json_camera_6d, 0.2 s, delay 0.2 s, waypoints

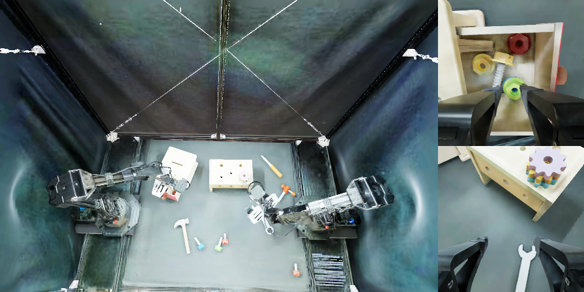R 149 259 1119, -42 -5 91, 77 -56 32, 64. L -252 189 1188, 0 42 91, -37 85 -39, 17. Camera 1242, 2 -44 -90
{"right": {"position": [0.149, 0.259, 1.119], "rotation": [-0.491, -0.828, -0.270, 0.765, -0.558, 0.321], "gripper": 0.064}, "left": {"position": [-0.252, 0.189, 1.188], "rotation": [0.931, 0.332, -0.153, -0.366, 0.845, -0.390], "gripper": 0.017}}

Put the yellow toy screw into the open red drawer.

{"right": {"position": [0.149, 0.259, 1.119], "rotation": [-0.490, -0.829, -0.270, 0.765, -0.557, 0.322], "gripper": 0.064}, "left": {"position": [-0.263, 0.169, 1.145], "rotation": [0.936, 0.326, -0.135, -0.352, 0.841, -0.411], "gripper": 0.057}}
